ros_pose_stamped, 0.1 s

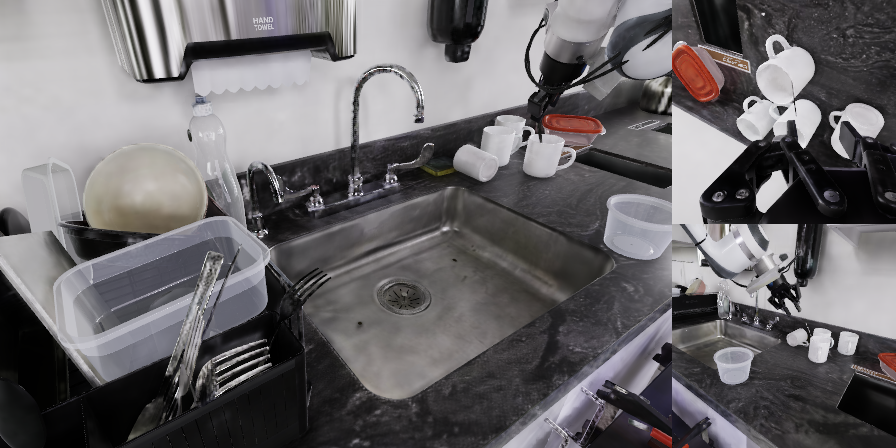R 571 -166 331, 38 -46 -80, -1 87 -50, 47. Camera 110 654 556, 73 -46 -51, -55 -84 -3
pose: {position: {x: 0.5706, y: -0.1655, z: 0.3312}, orientation: {x: -0.054, y: 0.948, z: -0.254, w: 0.183}}
gripper: {position: 0.0475}

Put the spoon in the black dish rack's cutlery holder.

pose: {position: {x: 0.5778, y: -0.1747, z: 0.3283}, orientation: {x: -0.049, y: 0.945, z: -0.276, w: 0.169}}
gripper: {position: 0.0481}
